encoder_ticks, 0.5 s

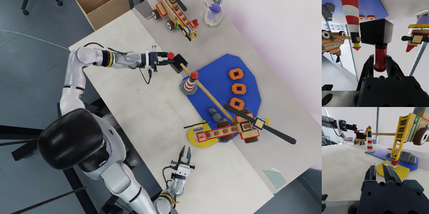R joints -6 -68 65 23 83 -71 37, 244 -226 72, 81 59 -2, 59 -81 3, 15. L joints -84 63 -111 9 79 33 5, 427 111 169, 82 -55 -13, 55 83 -1, 22. Camera 177 -135 900, 11 15 -98, 78 -63 0
1985,1271,2792,2315,2995,1246,2466,15,1090,2770,781,2149,2944,2428,2101,22

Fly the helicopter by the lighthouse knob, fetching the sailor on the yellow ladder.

1985,1271,2792,2315,2995,1246,2466,16,1084,2739,787,2180,2930,2418,2063,0
